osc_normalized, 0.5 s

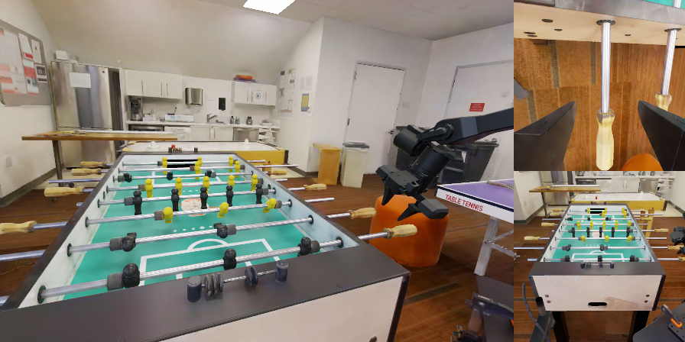R 404 -223 185, 37 -9 -92, 80 -48 37, 56. Camera 338 507 431, 58 -78 -25, -79 -61 6

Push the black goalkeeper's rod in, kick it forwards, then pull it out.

[-0.208, -0.625, -0.135, -0.168, 0.010, -0.063, -0.38]
